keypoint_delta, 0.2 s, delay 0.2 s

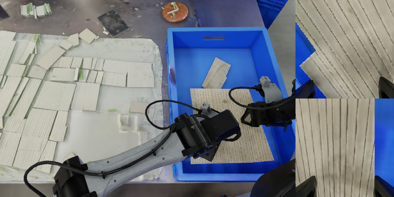R 330 644 229, -23 96 13, 97 22 8, 63. L 153 659 165, 25 94 23, 86 -11 -51, 70. Camera 810, 0 91 42, 100 0 0

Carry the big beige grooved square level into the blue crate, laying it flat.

R513527500469475502452498508 L547506499533475513529492519
